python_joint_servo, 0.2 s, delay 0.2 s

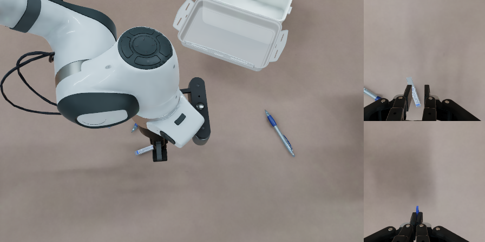R joints 34 3 -34 -149 6 151 -97, 436 -538 78, 0 0 -100, 100 2 0, 3. L joints -22 29 -37 -122 28 143 6, 297 36 61, 1 -1 -100, -100 -8 -1, 23. Camera 0 -3 799, 43 -1 -90, 0 -100 1
right.servo_j([0.599, 0.061, -0.595, -2.602, 0.110, 2.629, -1.696])
right.gripper.move(0.003)
left.servo_j([-0.392, 0.499, -0.643, -2.125, 0.493, 2.496, 0.112])
left.gripper.move(0.023)

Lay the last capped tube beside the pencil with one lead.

right.gripper.move(0.000)
left.servo_j([-0.341, 0.371, -0.641, -2.267, 0.399, 2.535, -0.032])
